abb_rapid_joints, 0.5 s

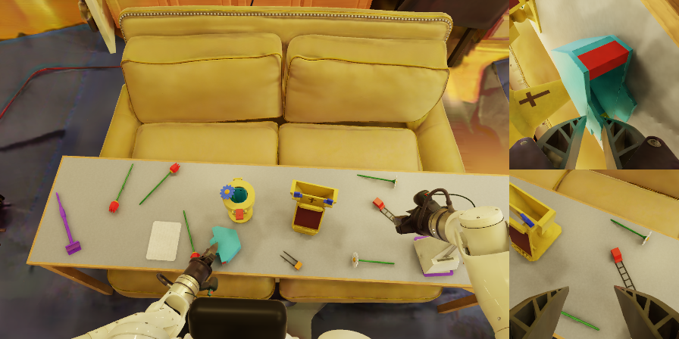R joints -63 30 52 -107 83 39 34, 385 -428 469, 46 20 -87, 41 -91 0, 43. L joints -70 25 138 -121 74 34 0, 349 128 244, 84 -35 -41, -19 51 -84, 15. Camera 12 -34 1450, 46 2 -89, 4 -100 -1
T_ROB_R: MoveAbsJ [-62.8,29.6,52.0,-106.6,82.6,39.0,34.1], vmax, fine, tool0;
T_ROB_R: g_MoveTo 43.2;
T_ROB_L: MoveAbsJ [-70.1,25.3,138.0,-120.6,73.8,33.9,0.1], vmax, fine, tool0;
T_ROB_L: g_MoveTo 15.1;

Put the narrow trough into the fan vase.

T_ROB_R: g_MoveTo 43.6;
T_ROB_L: MoveAbsJ [-71.0,25.6,137.5,-124.8,76.1,34.3,-5.6], vmax, fine, tool0;
T_ROB_L: g_MoveTo 5.9;
